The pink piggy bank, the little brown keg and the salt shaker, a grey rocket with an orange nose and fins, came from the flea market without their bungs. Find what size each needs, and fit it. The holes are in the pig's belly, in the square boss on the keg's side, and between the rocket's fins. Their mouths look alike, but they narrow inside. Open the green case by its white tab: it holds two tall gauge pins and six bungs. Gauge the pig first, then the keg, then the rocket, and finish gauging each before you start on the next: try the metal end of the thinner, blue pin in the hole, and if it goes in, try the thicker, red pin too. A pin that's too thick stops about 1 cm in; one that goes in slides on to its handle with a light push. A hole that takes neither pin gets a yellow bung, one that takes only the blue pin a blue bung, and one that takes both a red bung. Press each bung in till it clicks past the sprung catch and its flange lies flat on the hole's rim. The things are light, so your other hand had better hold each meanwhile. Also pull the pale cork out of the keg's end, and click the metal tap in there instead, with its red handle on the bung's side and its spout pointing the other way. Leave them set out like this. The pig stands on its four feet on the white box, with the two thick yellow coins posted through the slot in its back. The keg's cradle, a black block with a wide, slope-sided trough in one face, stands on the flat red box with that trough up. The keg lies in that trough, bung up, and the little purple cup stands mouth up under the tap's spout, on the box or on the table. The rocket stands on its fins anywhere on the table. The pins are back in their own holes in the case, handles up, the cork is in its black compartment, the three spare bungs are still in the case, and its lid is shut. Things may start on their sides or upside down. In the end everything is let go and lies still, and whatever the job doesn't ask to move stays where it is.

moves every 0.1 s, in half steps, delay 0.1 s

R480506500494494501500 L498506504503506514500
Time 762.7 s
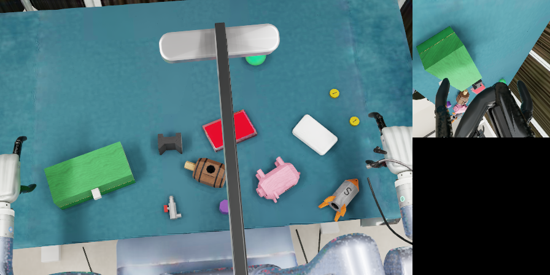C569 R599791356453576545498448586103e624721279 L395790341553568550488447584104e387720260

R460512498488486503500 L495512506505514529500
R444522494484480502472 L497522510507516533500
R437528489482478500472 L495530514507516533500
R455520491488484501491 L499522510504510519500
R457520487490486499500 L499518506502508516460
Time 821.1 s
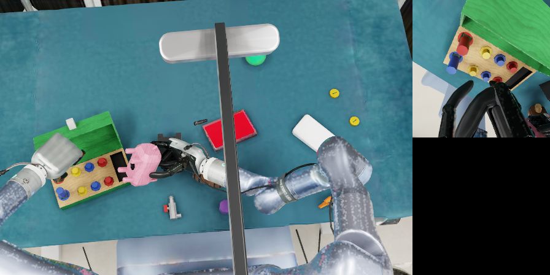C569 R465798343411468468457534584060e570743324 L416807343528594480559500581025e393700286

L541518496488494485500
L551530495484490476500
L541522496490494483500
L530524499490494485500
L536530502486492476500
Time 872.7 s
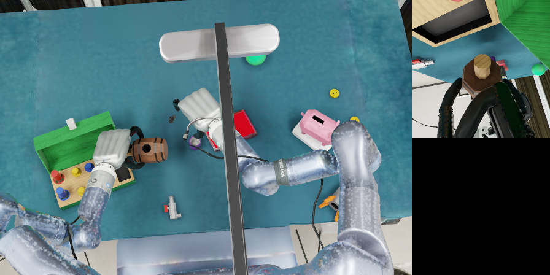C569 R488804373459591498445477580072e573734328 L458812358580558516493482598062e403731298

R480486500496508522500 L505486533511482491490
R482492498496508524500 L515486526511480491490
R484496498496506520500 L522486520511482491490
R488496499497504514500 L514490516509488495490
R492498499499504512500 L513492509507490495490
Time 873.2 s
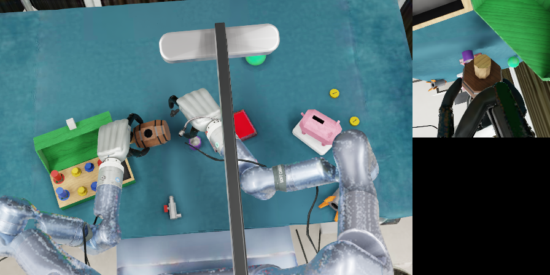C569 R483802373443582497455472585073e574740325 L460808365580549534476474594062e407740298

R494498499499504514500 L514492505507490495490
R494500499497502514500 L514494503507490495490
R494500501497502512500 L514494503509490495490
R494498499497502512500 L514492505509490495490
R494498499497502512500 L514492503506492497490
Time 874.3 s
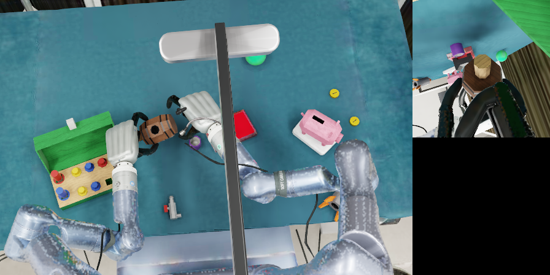C569 R481802373432573497463469587073e575746322 L465807367578541547463469588062e414750296

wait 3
R490506495
R483510492500502502500
R483508492
R484504496
R486504499
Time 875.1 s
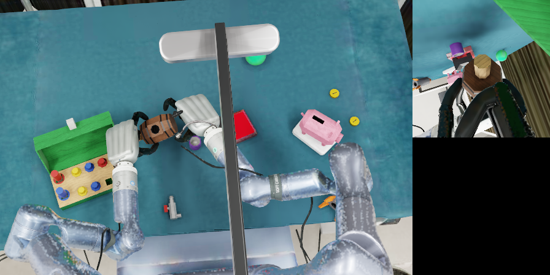C569 R479803372431572497464469588073e573748321 L465806367578541547463469588062e414750296

R486506497
R490504497
R488504497
R488506497
R492504497e487492507
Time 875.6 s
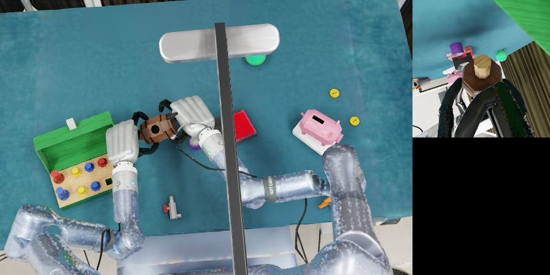C569 R476804371431572497464468588073e570749321 L465806367578541547463468588062e414750296

R496500500498500500460e493488509
R502502502500500498460
R502500502500500500460
R500502500500500500460
R500502500500500500460
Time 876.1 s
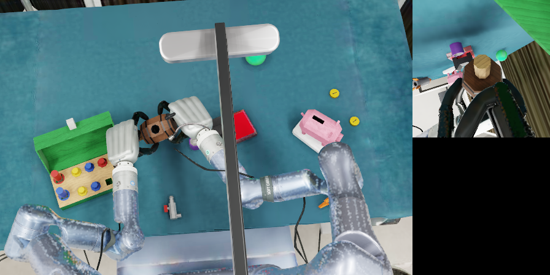C569 R475804371431572497464469588062e569749322 L465806367578541547463468588062e414750296

hold
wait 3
L498500500500500500524
L498500500500500500524
L494498497500500500519
L493500493498500500506
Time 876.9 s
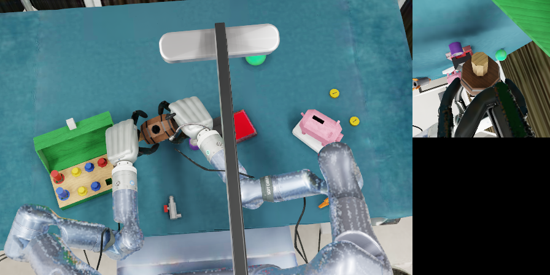C569 R475805371431572497464469588062e568749322 L464806367578541548463468587071e414750296

L485496488
L479494486
Re497490508 L475492485
Re495488508 L477492486
L468494481491504505500
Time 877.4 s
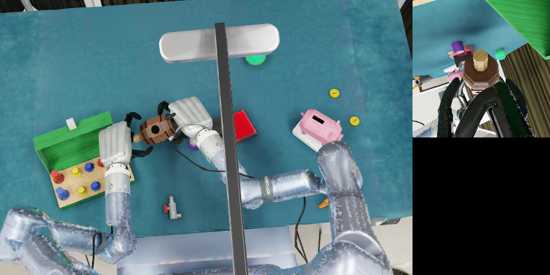C569 R475804371431572497464469588062e568748322 L460804364578541547463468587072e410746295

L459496474483510512500
L443500468478510516500
L437506463478510514500
L457508473487506509500
L457510473489506509460
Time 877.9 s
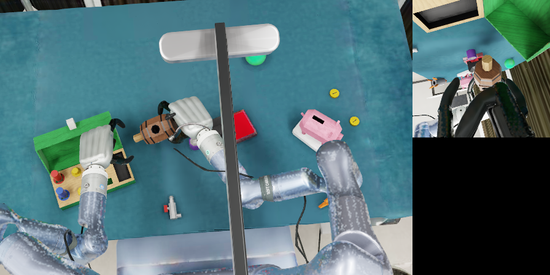C569 R475804371431572497464469588062e568747322 L449802358577554535473477594072e400731293

L449512467485510510460
L437512465485508512481
L439512466487508511500
Re495490508 L437514463487510511500
Re495488508 L432514463487510511500
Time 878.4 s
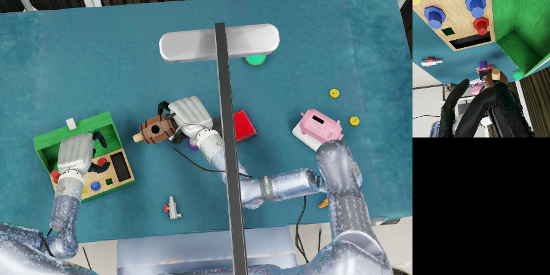C569 R475804371431572497464469588062e568747323 L436804350574563523481486597036e394718289

L458510478493506507500
R496504500494490501490 L458510478493506509500
R490510499490480503490 L447512470491510511500
R491510505490478503490 L431514467489510513500
R482522498488474501490 L435514467488514515500
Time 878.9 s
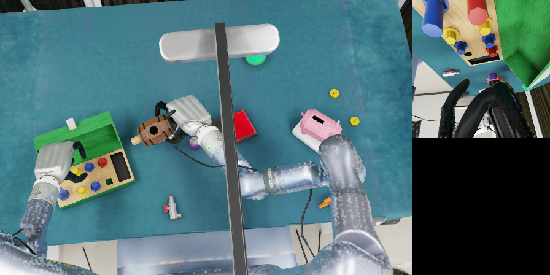C569 R473805370430570487457472586062e569744324 L422807344570570513490492599036e392708285

R476528496488472499490 L441514468490516517500
R476524496492478499490 L451512473493512513500
R477520494493482493490 L463512474495510514500
R475522485491482491490 L470512475496512516500
R475514487493484493490 L476510477497510512500
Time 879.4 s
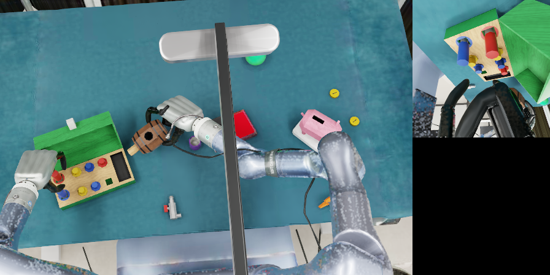C569 R468812369436569467440482578062e568742326 L410809338561579501502497600036e391703282

R483514494495488493490 L480508482497508510500
R486508495496492496490 L484508484497506508500
R486504497497494494490 L489508487497506508500
R484502498493494489490 L492510485497506508500
R484502498493494487490 L492510485499506508500
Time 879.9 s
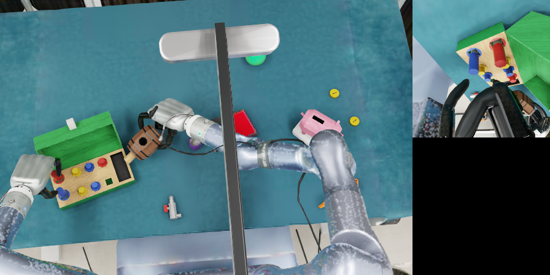C569 R464815367444571458432490573062e563741327 L407811334555583496510499600036e391702281

R486502501493494487490 L492510485499506508500
R486502501495494487490 L495512485499506506500
R492500503497498494490 L497508490
R496498504 L499506492
R500498504 L498504496
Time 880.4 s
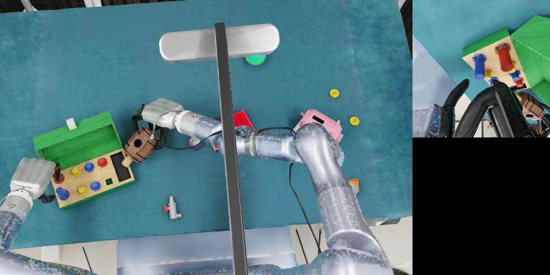C569 R462816367453574453429499570062e556735329 L405812332550586493515499599036e390703281

R498496502 L498504496
R498496502 L500504496
R498496502 L500504496
L500502496
hold
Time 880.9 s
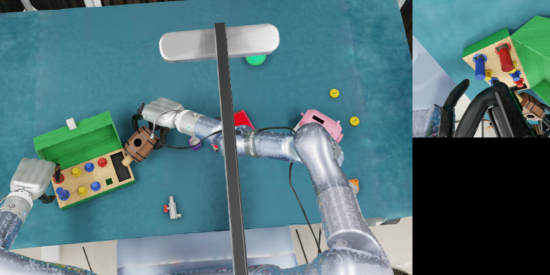C569 R462815367452574452429499570062e556735329 L405812332550586493515499599036e390704281

hold
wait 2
L502510500
L506520499
L506516499
L506512503
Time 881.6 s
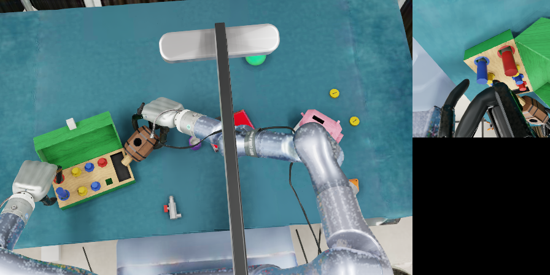C569 R462815367452574453429499570062e556734329 L406815331550586493514500599035e390706281

L506512505
L508512501
L504508500
L504510502
L506512503
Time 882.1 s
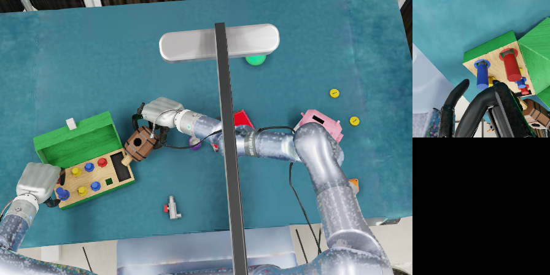C569 R462815367452574453429499570062e556734329 L407818331550586493514500599035e390709281

L504508502
L502502502500500500467
L500498504500500500467
L502498502500500500488
L502498502500500500488
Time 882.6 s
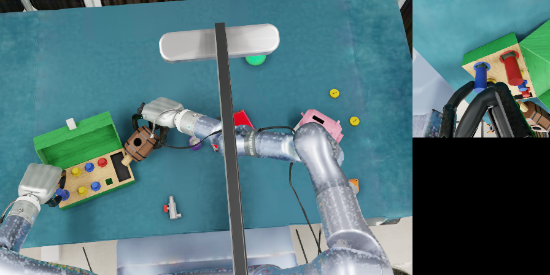C569 R462815367452574453429499570062e556734329 L407819331550586493514500599016e390710281

L502498504500500500488
hold
hold
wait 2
L500484500
L500470500
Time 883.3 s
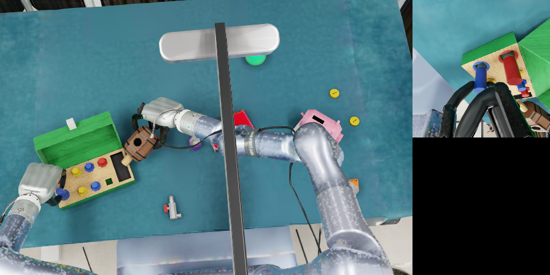C569 R462815367452574453429499570062e556734329 L408819331550586492514500599016e390709282

L500464502
L500464500
L513466507
L524470517
L541466530503502494490
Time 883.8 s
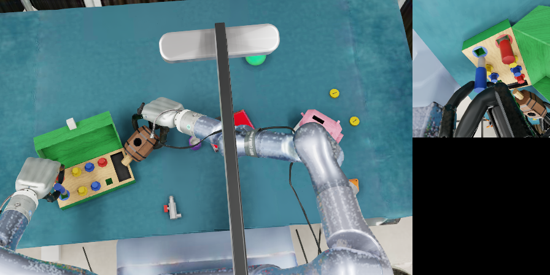C569 R462815367452574453429499570062e556734329 L410810332550586493514500599016e391701282

L548460537507504491490
L552464538507506489490
L552470538507504489490
L553474536507504491490
L555480536509506493490
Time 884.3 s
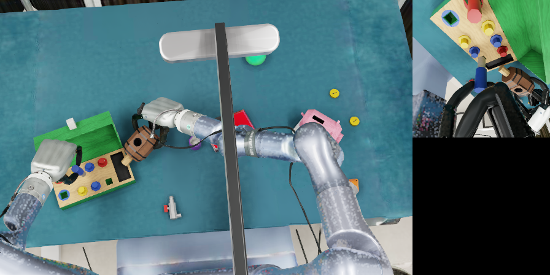C569 R462815367452574453429499570062e556734329 L422801342557582495517493598016e393697285

L559484536511506493490
L563484537509506493490
L538490522504504496490
L540492520506504499490
L552492526508504501490
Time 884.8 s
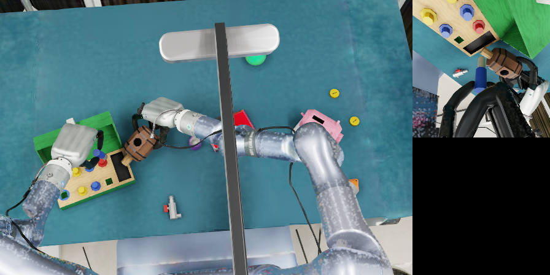C569 R462815367452574453429499570062e556734329 L435797350560580499522485596016e395700290

L556488524508506497490
L546490519506504499490
L539492516506504503490
L541490514506506501490
L523496508
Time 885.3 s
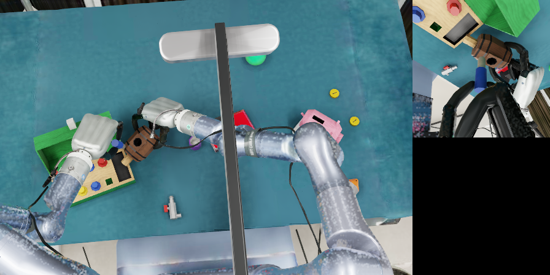C569 R462815367452574453429499570062e556734329 L447794355559581501527479594016e397703295

L519498506506502503490
L517500508506504503490
L521498506504504500490
L515498506506504503490
L516500504
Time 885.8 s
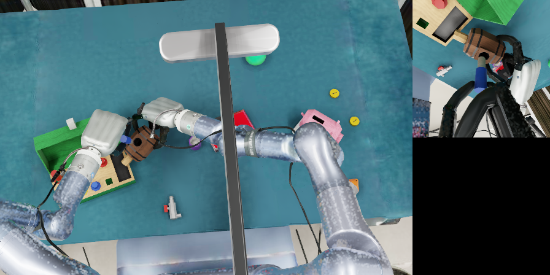C569 R462815367452574453429499570062e556734329 L451793357557582503530475592016e399706297

L510506503
L504512504
L502514502
L502508500
L500504500
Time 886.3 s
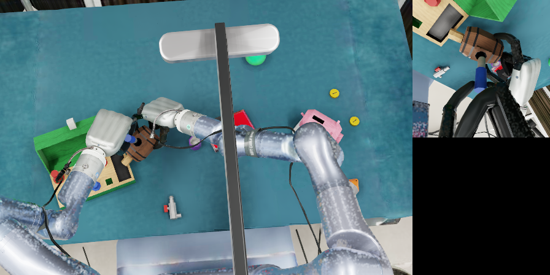C569 R462815367452574453429499570062e556734329 L453795358557582504531474592017e399708298

hold
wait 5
L498502498496502496490
L498502498493504489490
L496506500496504496490
L498510502
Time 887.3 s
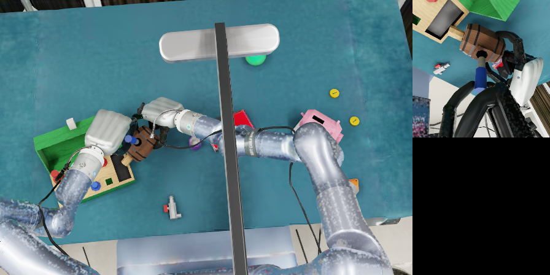C569 R462815367452574453429499570062e556734329 L453795358561579501531475592017e399708298

L504514502
L504516502
L504510500
L502510500
L502512502
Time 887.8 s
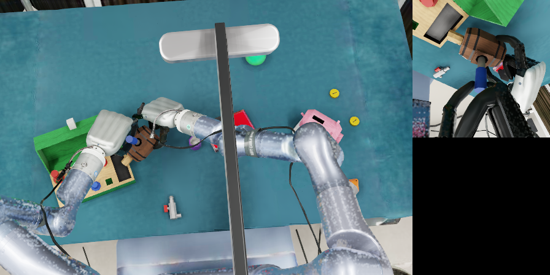C569 R462815367452574453429499570062e556734329 L454798359561580500532476592017e399710298

L502512500
L502510500
L502510502
L502512502
L502512502
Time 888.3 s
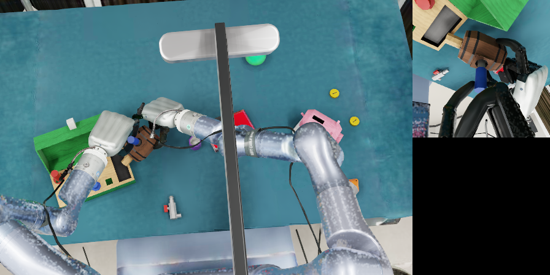C569 R462815367452574453429499570062e556734329 L454801359561579500532475592017e400713299

L502512502
L502512502
L502514502
L500512500
L500510500
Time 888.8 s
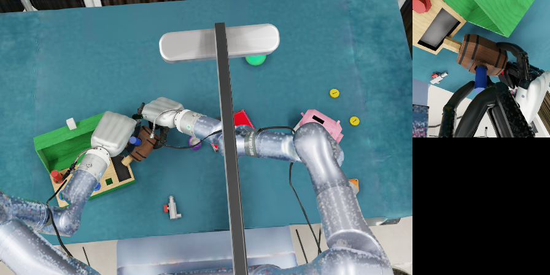C569 R462815367452574453429499570062e556734329 L455804360561580500532475592017e401716300

L500510500
L500510500
L500506500
hold
hold
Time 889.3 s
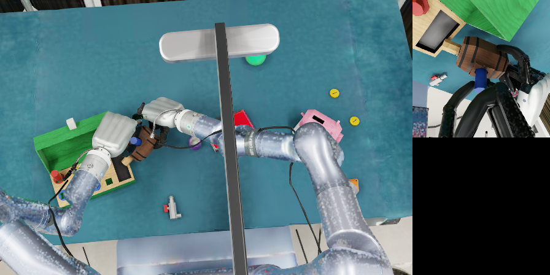C569 R462815367452574453429499570062e556734329 L455805361561579500532475591017e401717300

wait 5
L496488496
L493474491
L493464491
L493462493
L493462493
L493462493
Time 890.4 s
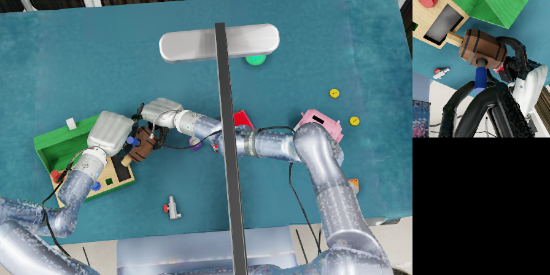C569 R461815367452574452429499570062e556734329 L454799358561580500532476592017e399711298

L479480486494498499490
L468498481490494499490
L451514469480490502490
L444518462474488501490
L460510478484492502490
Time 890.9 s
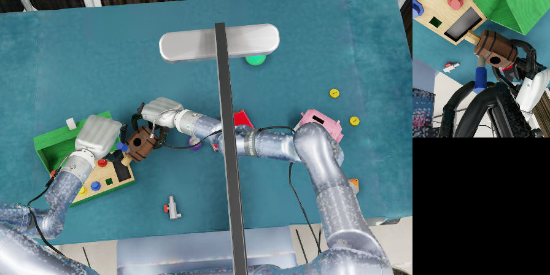C569 R461815367452574452429499570062e556734329 L446797353561579495527486595017e398702295

L460508476486494503490
L449510467482492502490
L439512464481492506490
L441512466489496507490
L439514466495500508490
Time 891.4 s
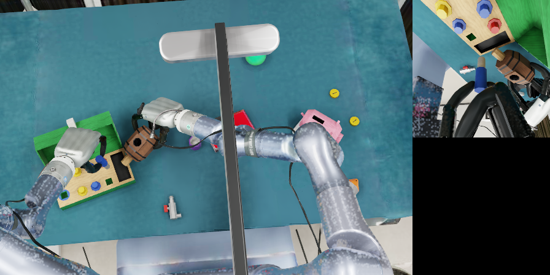C569 R462815367452574452429499570062e556734329 L434800345560579487520501598017e397694290

L433518463495500510490
L435520465497502510490
L439520467499502508490
L453518473501502508490
L462516476501504506490
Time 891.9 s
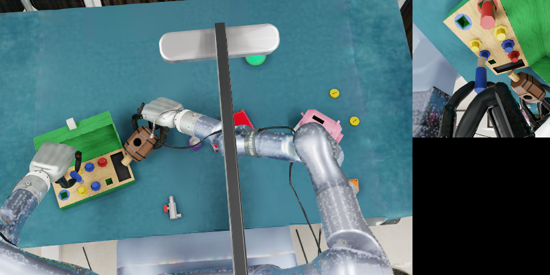C569 R462815367452574452429499570062e556734329 L419805337554582485520505598017e394694284

L468516479504504504490
L468514481503502506490
L481510486
L485508492502504504490
L487508493503504506490
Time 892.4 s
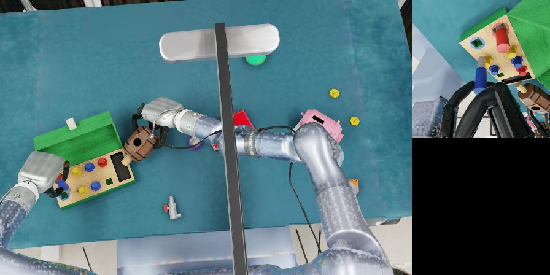C569 R462815367452574452429499570062e556734329 L411808333550585485522504597017e392697281

L487508491503502506490
L489506491504502504490
L489506493504502504490
L494504495
L500508498
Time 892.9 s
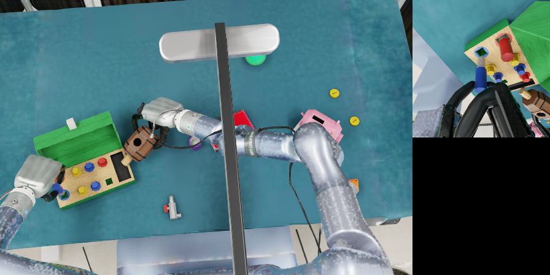C569 R462815367452574452429499570062e556734329 L408810331546588487524502597017e391699280

L500512498
L500508498
hold
hold
hold
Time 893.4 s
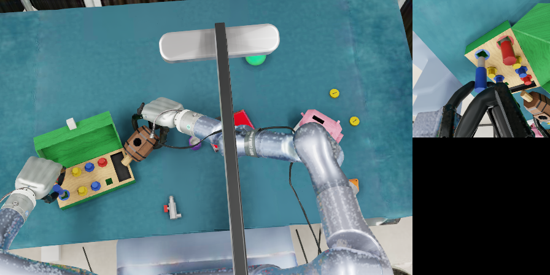C569 R462815367452574452429499570062e556734329 L408811331545588487524502597017e390701280

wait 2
L500500502500500496490
L500504502
L500510500
L502510498
L500508500
L500508500
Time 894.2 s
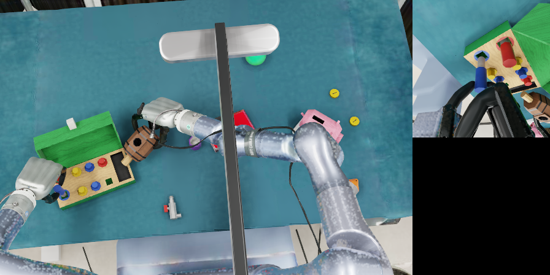C569 R462815367452574452429499570062e556734329 L408813331547587487525502597017e390703280

L500510500
L500512502
L500512502
L502508502
L500508502
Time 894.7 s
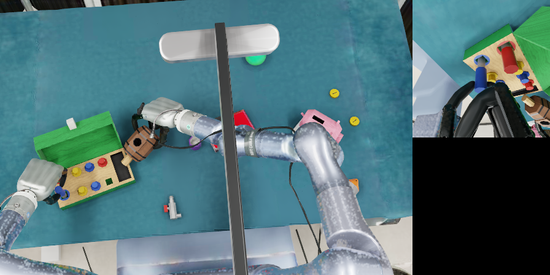C569 R462815367452574452429499570062e556734329 L408816331547587487525502597017e390705280

L500512502
L500512500
L502512500
L500512502
L500510502
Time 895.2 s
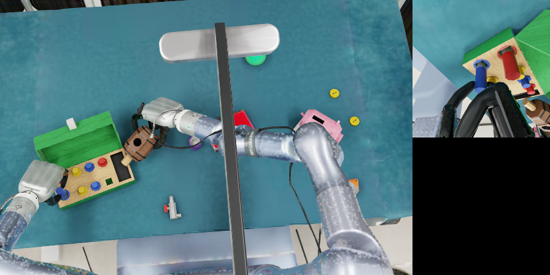C569 R462815367452574452429499570062e556734329 L408818331546588487525502597017e390708280

L502506500
hold
hold
hold
L500500500498500500521
L500500500498500500521
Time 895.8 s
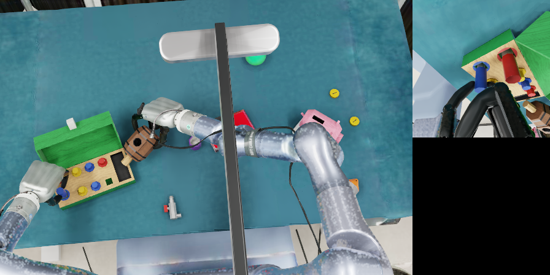C569 R462815367452574452429499570062e556734329 L408819331547588487525501597017e390709280

L498494502500500500511
L496488504500500500505
L494480503
L492476503
L490474503
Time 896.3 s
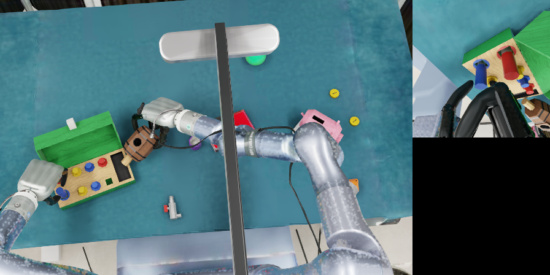C569 R462815367452574452429499570062e556734329 L407817332547587486524502597025e390707280

L490472503
L492476515502500500500
L495480526502496500500
L496486538504488496500
L493490548507480495500
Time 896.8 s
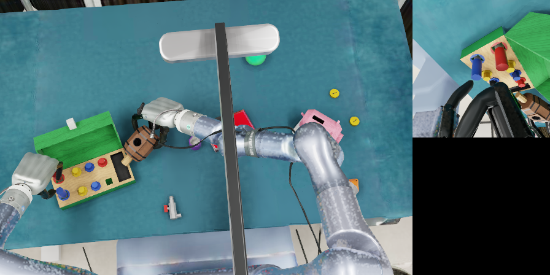C569 R462815367452574452429499570062e556734329 L406812335548587489522501598025e391702281

L498502538502488498500
L503510528498496500500
L500520516
L495522508
L498516500
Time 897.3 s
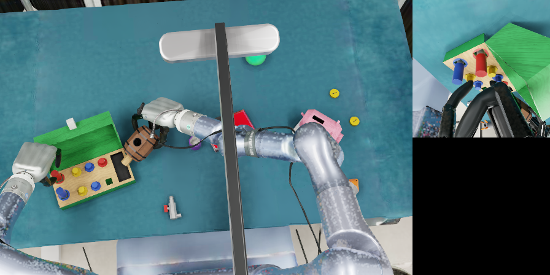C569 R462815367452574452429499570062e556734329 L405814342550586493514499599025e391705283

L496512500
L496514500
L496514500
L498512498
L496510500
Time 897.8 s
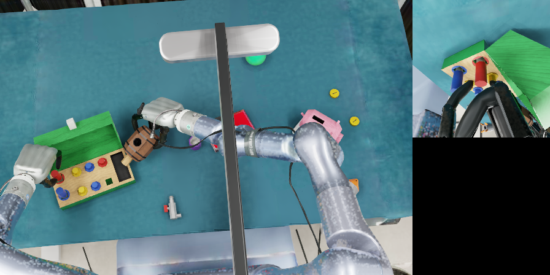C569 R462815367452574452429499570062e556734329 L404817343550586493514500599025e391709284

L496512500
L498508500
L500504498500500500471
L498500500500500500471
L498500500500500500488
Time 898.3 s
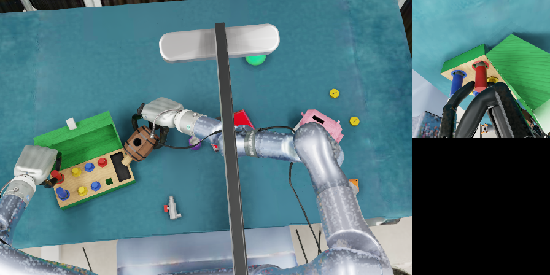C569 R462815367452574452429499570062e556734329 L404819343550586493514499599017e391711284

L498500500500502502488
L498500500500502502488
hold
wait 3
L498486500
L498470500
